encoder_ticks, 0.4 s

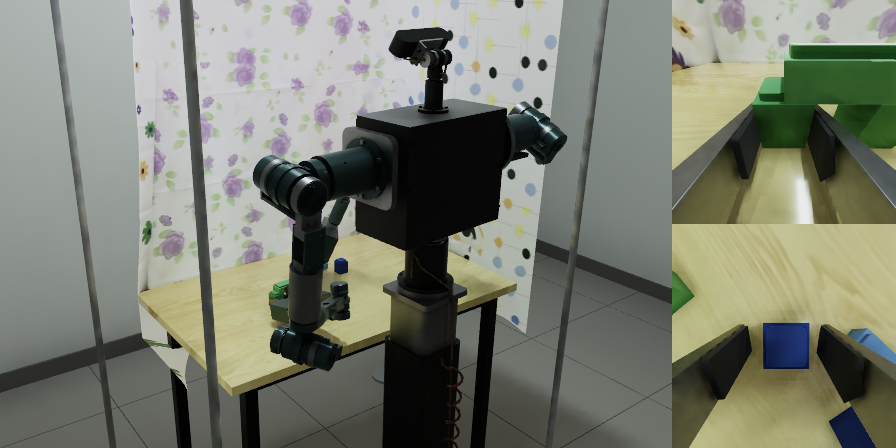R joints -63 89 60 -77 22 79 -22, 527 -65 38, 25 30 -92, 79 -62 1, 54. L joints 82 92 -26 -75 -105 -62 85, 457 112 18, 98 1 -22, 1 -100 0, 31. Camera -1036 1144 911, 72 -60 -34, -64 -77 0
1337,3065,2725,1171,2300,2945,1801,54,2983,3094,1750,1200,848,1344,3020,31

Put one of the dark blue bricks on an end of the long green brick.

1330,3066,2723,1192,2295,2922,1795,48,2985,3094,1753,1205,852,1343,3015,0
